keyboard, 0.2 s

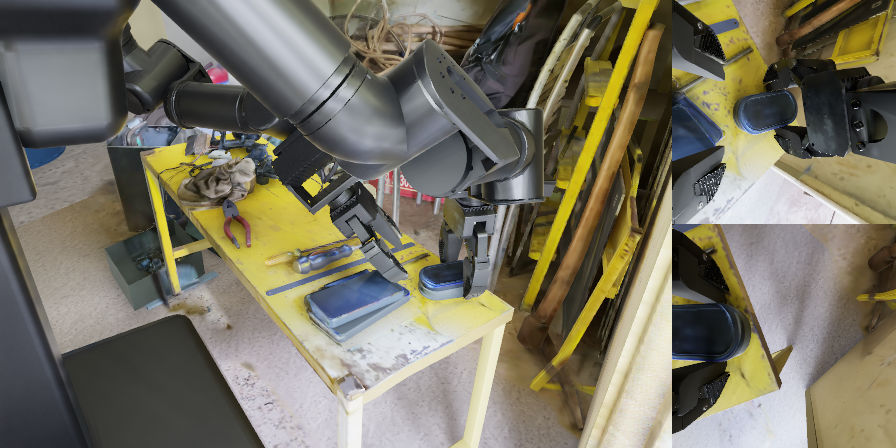R 209 528 698, 0 100 0, 20 0 -98, 62. L 116 485 694, 65 76 -3, -3 -1 -100, 76. Camera 535, 0 51 86, 100 0 0

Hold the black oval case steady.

R> x6 L> d4 s2
